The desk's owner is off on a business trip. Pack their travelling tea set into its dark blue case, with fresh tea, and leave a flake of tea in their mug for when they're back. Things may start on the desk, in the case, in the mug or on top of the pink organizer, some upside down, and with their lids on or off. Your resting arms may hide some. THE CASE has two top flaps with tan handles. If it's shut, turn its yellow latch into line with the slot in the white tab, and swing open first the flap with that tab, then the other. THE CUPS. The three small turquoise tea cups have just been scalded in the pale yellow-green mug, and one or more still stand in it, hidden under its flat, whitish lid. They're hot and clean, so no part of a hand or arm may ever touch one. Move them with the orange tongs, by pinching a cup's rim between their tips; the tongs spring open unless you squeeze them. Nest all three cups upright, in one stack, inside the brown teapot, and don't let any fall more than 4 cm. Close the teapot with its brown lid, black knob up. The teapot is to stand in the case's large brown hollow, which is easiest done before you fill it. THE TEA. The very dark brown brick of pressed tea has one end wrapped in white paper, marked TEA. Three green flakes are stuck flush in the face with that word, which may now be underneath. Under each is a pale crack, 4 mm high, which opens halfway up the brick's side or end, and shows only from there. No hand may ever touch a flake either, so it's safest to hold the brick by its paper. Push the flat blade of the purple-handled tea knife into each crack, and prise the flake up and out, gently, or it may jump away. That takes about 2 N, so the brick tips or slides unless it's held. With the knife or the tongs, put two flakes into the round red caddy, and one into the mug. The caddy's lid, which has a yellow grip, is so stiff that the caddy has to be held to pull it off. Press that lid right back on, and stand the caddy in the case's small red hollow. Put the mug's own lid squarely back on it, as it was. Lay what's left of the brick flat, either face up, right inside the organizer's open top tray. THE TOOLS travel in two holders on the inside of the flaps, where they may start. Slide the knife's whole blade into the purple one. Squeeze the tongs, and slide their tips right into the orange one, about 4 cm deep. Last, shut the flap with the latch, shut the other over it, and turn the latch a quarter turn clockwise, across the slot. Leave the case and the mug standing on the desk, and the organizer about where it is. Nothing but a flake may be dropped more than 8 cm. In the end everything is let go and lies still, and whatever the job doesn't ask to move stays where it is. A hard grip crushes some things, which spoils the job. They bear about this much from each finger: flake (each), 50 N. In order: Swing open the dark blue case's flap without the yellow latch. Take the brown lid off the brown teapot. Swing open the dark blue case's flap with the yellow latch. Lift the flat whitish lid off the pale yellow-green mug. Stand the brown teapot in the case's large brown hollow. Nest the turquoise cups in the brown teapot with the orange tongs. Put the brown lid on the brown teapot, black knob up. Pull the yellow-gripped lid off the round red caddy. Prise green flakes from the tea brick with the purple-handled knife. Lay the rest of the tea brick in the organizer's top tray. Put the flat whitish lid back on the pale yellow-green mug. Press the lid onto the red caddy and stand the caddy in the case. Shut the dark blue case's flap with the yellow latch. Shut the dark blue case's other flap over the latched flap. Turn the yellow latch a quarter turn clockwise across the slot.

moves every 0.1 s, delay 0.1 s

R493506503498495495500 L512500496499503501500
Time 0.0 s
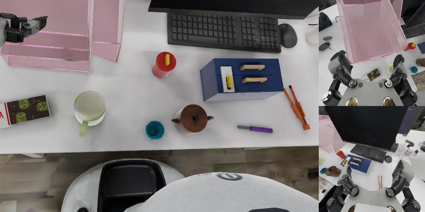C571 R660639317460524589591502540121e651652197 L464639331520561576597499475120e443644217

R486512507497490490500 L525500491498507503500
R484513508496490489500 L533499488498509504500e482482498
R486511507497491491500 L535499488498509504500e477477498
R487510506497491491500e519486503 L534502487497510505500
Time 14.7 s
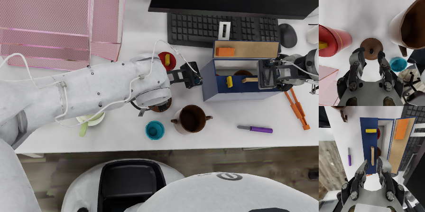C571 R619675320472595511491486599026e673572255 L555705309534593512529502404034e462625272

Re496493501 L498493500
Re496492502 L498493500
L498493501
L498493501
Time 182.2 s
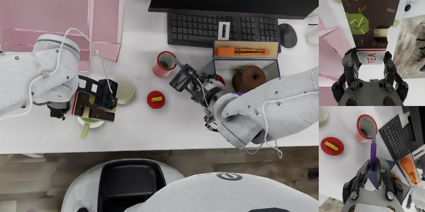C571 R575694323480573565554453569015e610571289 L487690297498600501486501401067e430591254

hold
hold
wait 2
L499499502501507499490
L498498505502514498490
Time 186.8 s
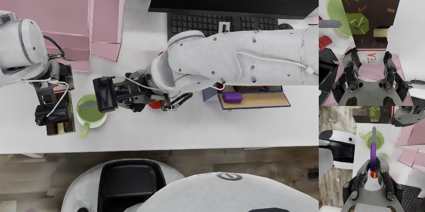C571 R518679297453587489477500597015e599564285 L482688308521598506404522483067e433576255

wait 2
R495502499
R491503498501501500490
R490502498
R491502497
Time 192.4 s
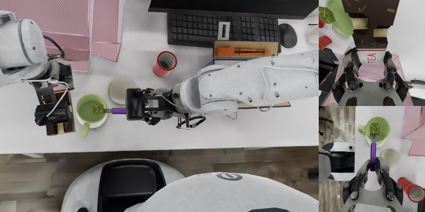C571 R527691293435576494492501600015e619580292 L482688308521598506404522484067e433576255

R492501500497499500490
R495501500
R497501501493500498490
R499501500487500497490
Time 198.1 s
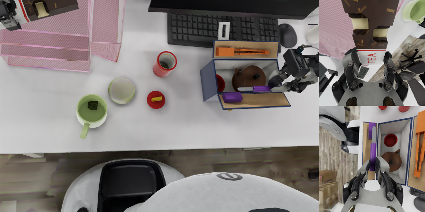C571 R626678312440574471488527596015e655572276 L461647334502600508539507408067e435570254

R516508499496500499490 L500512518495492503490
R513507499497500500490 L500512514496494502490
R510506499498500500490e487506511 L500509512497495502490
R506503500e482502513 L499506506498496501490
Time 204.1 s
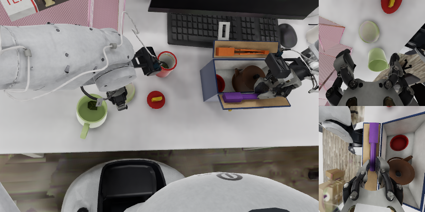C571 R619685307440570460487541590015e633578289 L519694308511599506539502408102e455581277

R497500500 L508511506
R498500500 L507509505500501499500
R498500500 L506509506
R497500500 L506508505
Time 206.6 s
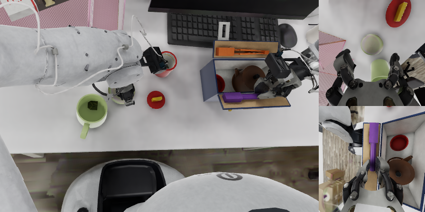C571 R619685308440569460487540591017e633578289 L525703314513599508538502407102e462590282

R500500499500500501510 L501523500
L500523500
L500521500
L499519500
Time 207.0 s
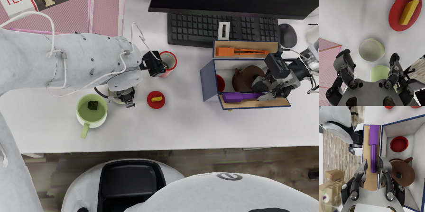C571 R618685307439569460487540590029e633578289 L526712314514599508538502407102e464595283

L499511500500500500460e499511499
L499504499500500500460e497506498
L499500500500500500460
L498500500500500500460
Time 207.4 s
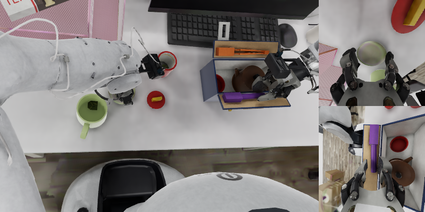C571 R618685307439569460487540590029e633578289 L527715314514599508537502407077e465599283

L498500500500500500460
L498500500500500500460
R499492504501500500500
R498486507
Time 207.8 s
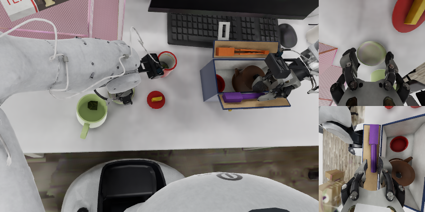C571 R618685307439569461487540591029e633578289 L526715314514599508537502407077e465599283

R498486507502500500500
R496489505504500500500
R496491504505500500500
R496492504505499500500
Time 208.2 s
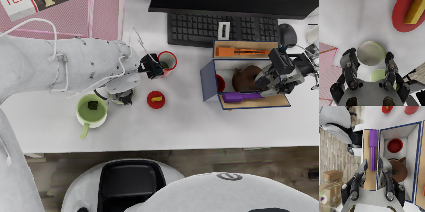C571 R617680310439570464487536592029e633574288 L526715314514599507537502407077e465599283

R497493503504499500500
R497493502504500500500
R497494502504500500500
R497494502503500500500
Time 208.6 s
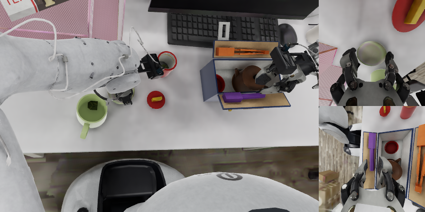C571 R616678311439572468486530594029e632570286 L526715314514599507537502407077e465599283

R497495502503500500500
R498497501
Re494498501
Re494500502
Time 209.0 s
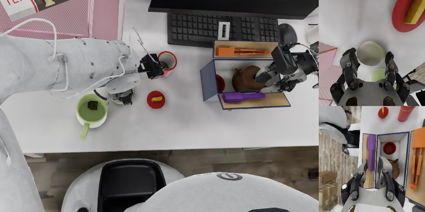C571 R615676312438573470486527595029e632567285 L526715314514599507537502407077e465599283

hold
hold
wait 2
R489495499501499499500 L500488500
R479491499503499498500 L500476500
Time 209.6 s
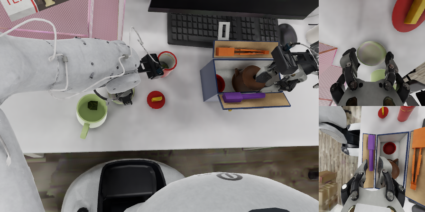C571 R615676312439573470486527595029e630566285 L526715314514599507537502407077e464598282

R470488499504498497500 L499466502
R466488498504498496500 L498463501501501500490
R467489498504498497500 L497465500
R470492498504498497500 L495465497e482485490
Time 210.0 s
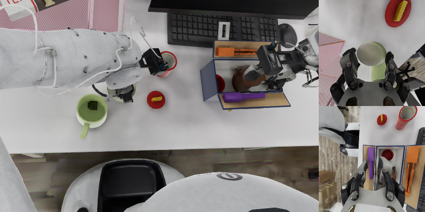C571 R603673311442577473486523596029e620559283 L525703313514599507537502407077e460591281

R471496498504498497500 L492465495500502500490e478486487
R470497498504498497500 L492464495
R482498498503498498500 L495476498
R488499498 L491479495
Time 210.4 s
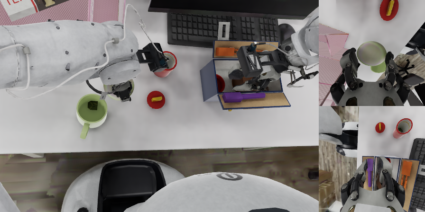C571 R592671310446581476485518597029e611554281 L522690311514599507535502406077e452584276

R489501500501500498500 L484476488500502500490
R486501500502499498500 L480472487
R491500499 L488482493
R489502499502499499500 L484490490e481500483
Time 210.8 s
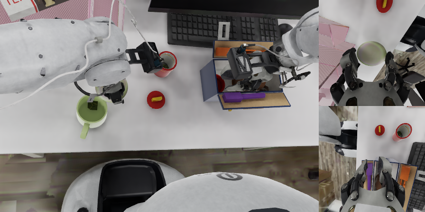C571 R587672310448582477484517597029e606553280 L516681307514599507533502406077e445580269

R483504500503499498500 L476492482500502500490e474502475
R479505498502498498500 L472491480
R475509498503498497506e493499498 L478498484
R470514498504498497506e495500499 L482504488500501500490
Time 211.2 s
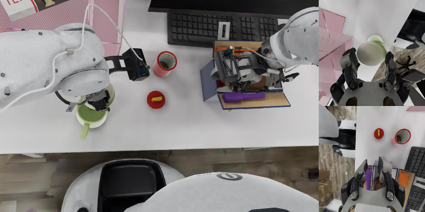C571 R580674310451585480484514598030e600553278 L507678300514599507531502405077e437580261

R467513497504498498500 L485507488
R470518497504498497500 L488509491
R472522496504498496500e496509505 L490511493
R474523496504498496500e505510509 L491512493
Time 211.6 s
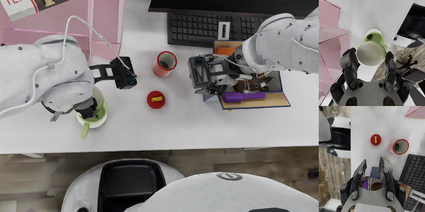C571 R568681309455588485482508598035e595555278 L501681297515599507530502405077e432581255

R473522497503498499500 L492516493499501500490
R477523497503498498500 L494518494
R483522497503498498500e504515510 L494517495e497512497
R486517498502498498500e513513511 L495513496e497511497
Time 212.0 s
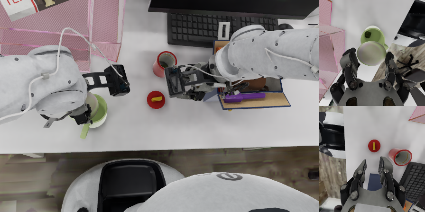C571 R559690308459591489480503598035e594560281 L499687294515599506529502404077e431583254

R490509499 L497508498
R491507500501500500500 L499503500
R494509501
R494509500501499499500e511509507
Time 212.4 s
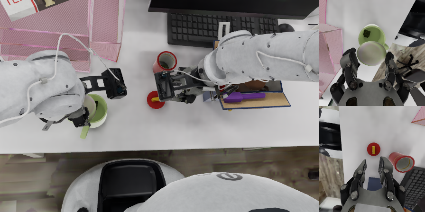C571 R556695308461591490479502598035e597563284 L498689293515599506529501404077e430586253

R496507500e515508507
R494504500501500501500
R495505500
R497505500501500499500
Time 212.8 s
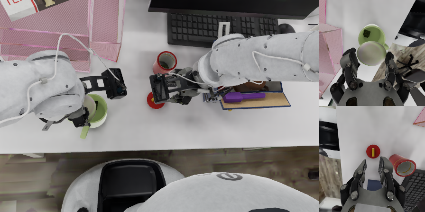C571 R554698308461592491479501598035e599566286 L498689293515599506529501404077e430586253

R497505500e506506504
R496504500e510506505
R497502501
hold
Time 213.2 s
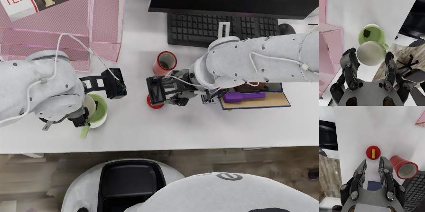C571 R553700308463592491479501598035e601568287 L497689293515599506529501404077e431586253

hold
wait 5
R498508500 L509502503
R496515500 L517504505
R497513499 L515503503
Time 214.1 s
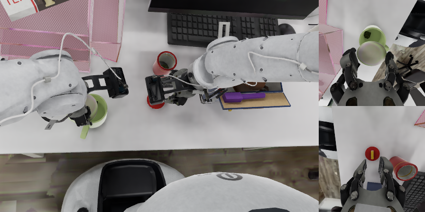C571 R552701308462592492479500598035e601570288 L500690294514599506530501405077e432586255

R498512499 L510504502
R498513500e506513506 L509506502
R498513499e507514506 L509506501
R497508499 L506504500
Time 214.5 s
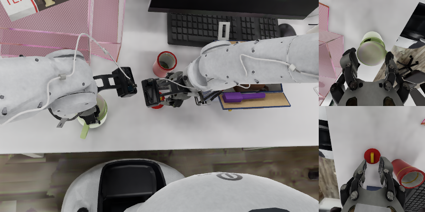C571 R551707308463592492478500598035e601575290 L504692295514599506529502404077e435587260

R498506499 L503504500
R499506500 L501505500
R499506500 L500505500
R499507500 L500505500
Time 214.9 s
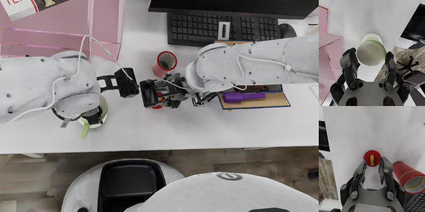C571 R550709308462592491479500598035e601578291 L505694296515599506529501404077e436588262

R499507499 L500505499
R499505499e504506502 L500504499
R500503499500500500465e505504502 L500502499
R499501500500500500465
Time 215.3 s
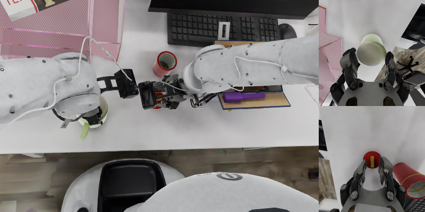C571 R550711308463592491479500598029e602580291 L505695296515599506529501404077e436589262

R500500500500500500479
R500500500500500500492
R500500499500500500492
R500500500500500500492
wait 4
L500500500500500500517
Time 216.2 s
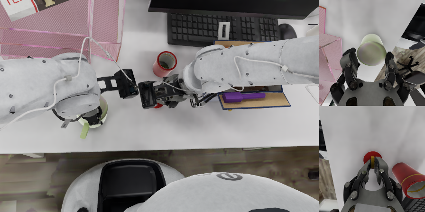C571 R550712308462592492479500598009e602580291 L505695295515599506529501404077e436589262

L500500500500500500517
L500500500500500500514
hold
hold
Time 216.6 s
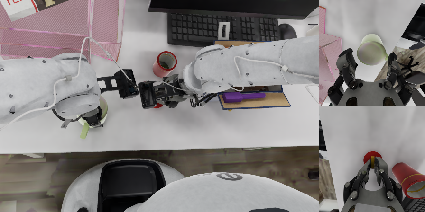C571 R550712308462592492479500598009e602580291 L505695295515599506529501404092e436588262

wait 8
R500487500 L498489500
R500475501500501500492 L497478500
R502461510501507500492 L493472501
R505453517501512500492 L489471501
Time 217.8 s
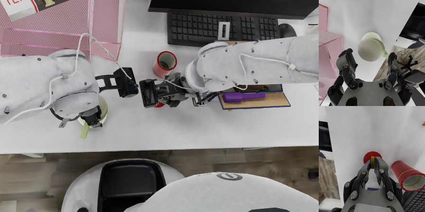C571 R550705308463592492481501598009e604575290 L504690295514599505529501404092e435587260

R506457522501512500492e523471490 L492482501
R507464523501511500492e522480492 L498493501
R507469522500511501492
R504481513501506501492
